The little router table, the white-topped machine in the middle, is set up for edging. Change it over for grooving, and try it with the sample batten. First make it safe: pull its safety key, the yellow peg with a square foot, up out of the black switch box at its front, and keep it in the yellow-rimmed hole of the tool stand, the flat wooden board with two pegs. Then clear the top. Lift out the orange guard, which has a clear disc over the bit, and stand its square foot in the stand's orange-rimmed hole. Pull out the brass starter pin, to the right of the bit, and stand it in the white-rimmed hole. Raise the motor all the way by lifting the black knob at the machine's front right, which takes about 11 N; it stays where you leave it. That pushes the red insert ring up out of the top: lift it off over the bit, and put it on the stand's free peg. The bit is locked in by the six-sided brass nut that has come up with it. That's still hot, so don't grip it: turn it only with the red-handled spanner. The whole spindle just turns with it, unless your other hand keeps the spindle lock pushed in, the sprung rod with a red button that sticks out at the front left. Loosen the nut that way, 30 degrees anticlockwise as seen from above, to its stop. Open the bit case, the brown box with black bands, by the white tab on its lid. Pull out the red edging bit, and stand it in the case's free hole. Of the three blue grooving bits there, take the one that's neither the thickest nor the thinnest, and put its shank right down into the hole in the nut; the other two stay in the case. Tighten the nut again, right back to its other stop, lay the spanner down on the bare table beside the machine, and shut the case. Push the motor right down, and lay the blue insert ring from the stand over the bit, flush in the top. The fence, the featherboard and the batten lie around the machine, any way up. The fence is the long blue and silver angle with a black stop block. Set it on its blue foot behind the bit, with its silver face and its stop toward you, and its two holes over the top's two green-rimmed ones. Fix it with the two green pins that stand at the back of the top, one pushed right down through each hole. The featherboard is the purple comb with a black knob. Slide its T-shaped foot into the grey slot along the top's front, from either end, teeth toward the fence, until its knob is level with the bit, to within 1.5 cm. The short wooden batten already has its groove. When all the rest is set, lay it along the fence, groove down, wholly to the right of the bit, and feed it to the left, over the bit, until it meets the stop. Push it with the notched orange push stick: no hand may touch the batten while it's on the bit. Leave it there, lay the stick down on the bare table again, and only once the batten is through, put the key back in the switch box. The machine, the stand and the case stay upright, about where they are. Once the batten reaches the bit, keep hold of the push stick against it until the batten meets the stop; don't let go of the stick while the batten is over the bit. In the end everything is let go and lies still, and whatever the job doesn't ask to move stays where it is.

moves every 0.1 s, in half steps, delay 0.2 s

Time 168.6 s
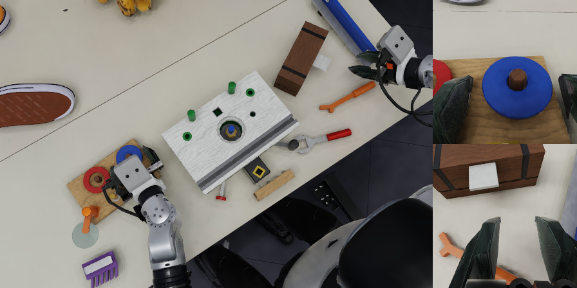C575 R578675344436561546561504579032e621630283 L457686294448542575582499557072e490661215

R532496551504526495500
R526492543505522496500
R522492538502518497500
R519490536504516498500
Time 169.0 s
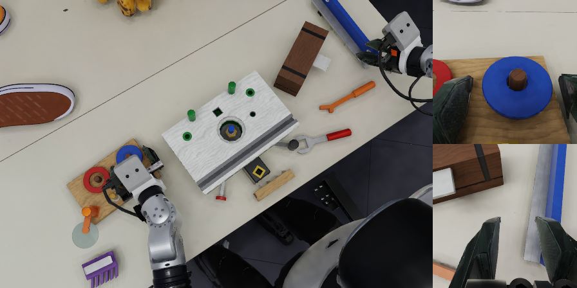C575 R583676352445564554571503570032e619631286 L457686294448542575582499557072e490661215

R518490533505514496500
R516492529507514497500
R513488529507512497500
R512486531507512497500
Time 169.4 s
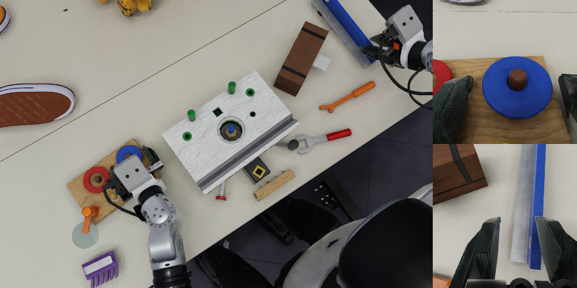C575 R586676356449565556576503565032e618632288 L457686294448542575582499557072e490661215

R513486529507512497500
R510488524507510497500
R507488517507506497500
R503486517508506499500
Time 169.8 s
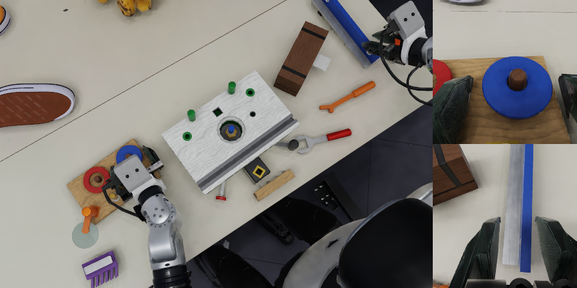C575 R587676358452566558578503562032e617632289 L457686294448542575582499557072e490661215

R501484516508504499500
R498482516507504500500
R500480517509504501500
R501486513507504500500
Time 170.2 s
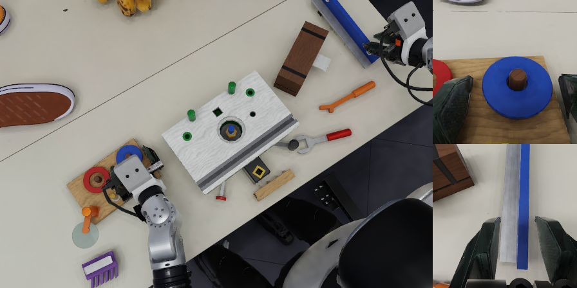C575 R588677358453566558579502561032e616633289 L457686294448542575582499557072e490661215

R500490510506502499500
R498494506
R499496502
hold
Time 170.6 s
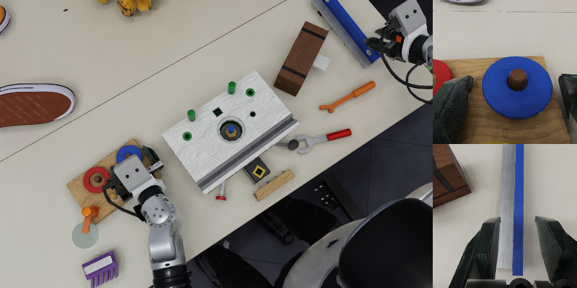C575 R588675360454564561580500560032e616633289 L457686294448542575582499557072e490661215

hold
hold
hold
L500500500500500500460
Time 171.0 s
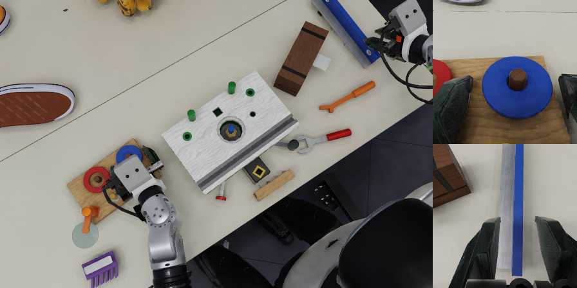C575 R588675360454565561580500560032e616633289 L457686294448542575582499557072e490661215

L500500500500500500460
L498500499500500500460
L498500499500500500460
L498498499500500500460
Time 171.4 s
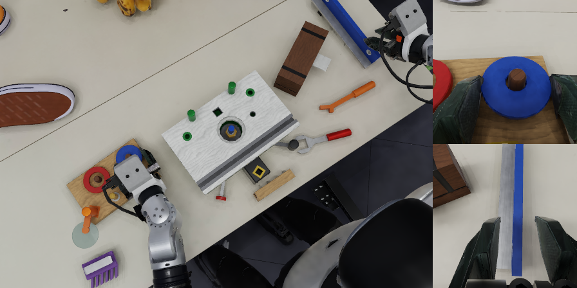C575 R588675360454565561580500560032e616632289 L457686294448542575582499557056e490661215

L498500499500500500460
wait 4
L497492500
L496484502
L496476502
L498470503
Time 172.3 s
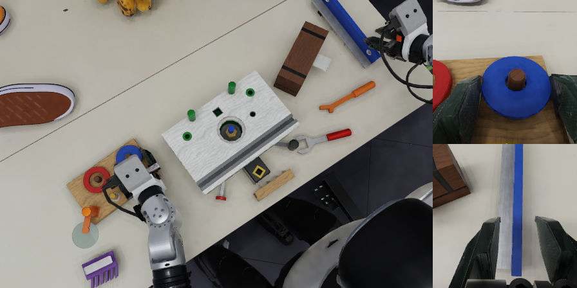C575 R588675360454564561580500560032e616632289 L457686294449542575582499557056e490660215

L498466503
L498466503
L498454503
L498442503
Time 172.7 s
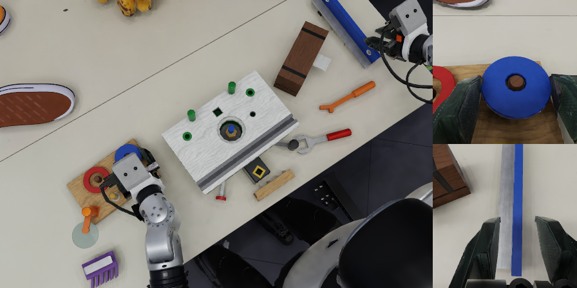C575 R588675360454564561580500560032e616632289 L457682294449543575583499556056e488659215

L530428507503510502490
L559422511502520501490
L581434514503526500490
L584452514503526500490
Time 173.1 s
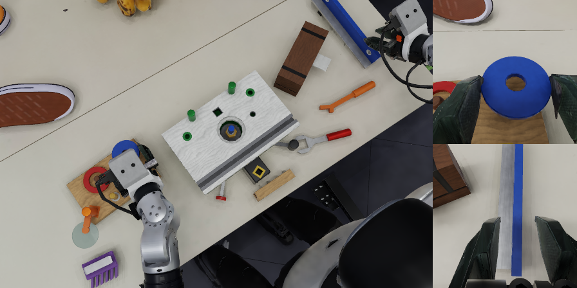C575 R588675360454564561580500560032e616632289 L461672295453543577585500552056e486656215

L575468512503524500490
L575474512503522502490
L579482513502522501490
L579488513502522501490
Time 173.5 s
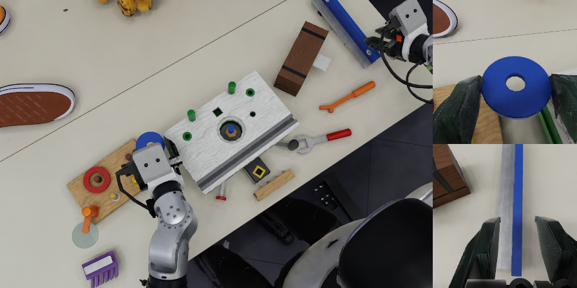C575 R588675360454564561580500560032e616632289 L473667296464542583591499540056e485655215

L582492513503522500490
L583496511503522500490
L581496511503522500490
L576496511502522501490
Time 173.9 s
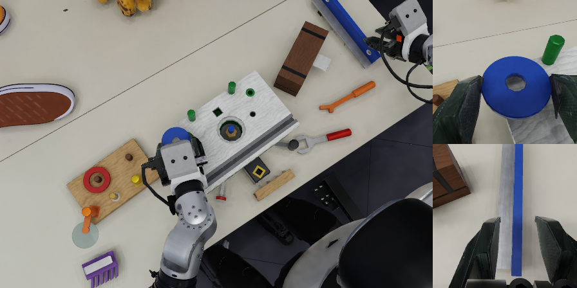C575 R588675360454564561580500560032e616632289 L488665298476541588596499526056e486656218

L572498510500520500490
L566498508500518500490
L554500507500514500490
L536500504500508500490
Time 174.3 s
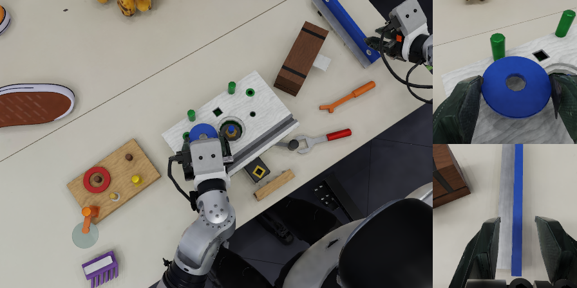C575 R588675360454564561580500560032e616632289 L499665300486541590599500516056e488658221

L529500504500508500490
L526498504501508498490
L526498504501508498490
L526498504501506498490
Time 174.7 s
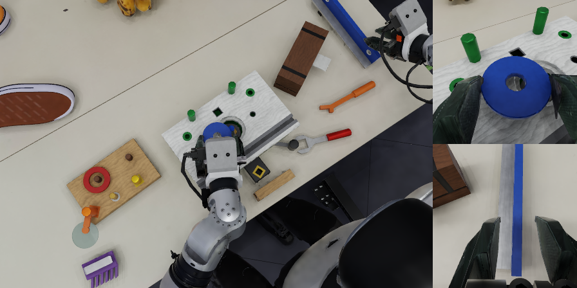C575 R588675360454564561580500560032e616632289 L506665301491541591600500510056e489659223

L524498505502506501490
L522498504
L522498504502506501490
L518496503
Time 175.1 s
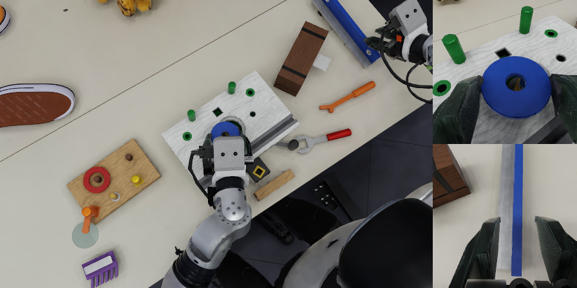C575 R588675360454564561580500560032e616632289 L509666301495542591600499506056e489659224

L510496503
L505494504
L503494502
L503494502
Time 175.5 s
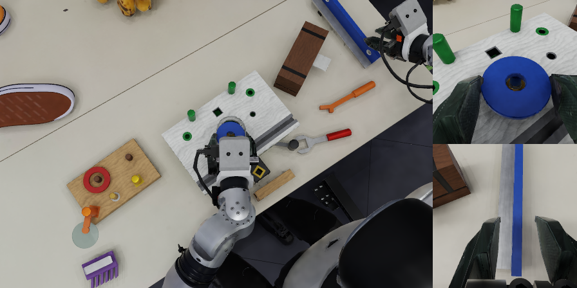C575 R588675360454564561580500560032e616632289 L511666301497542591600499504056e490660225

L503496502
L502496501
L499496502
hold
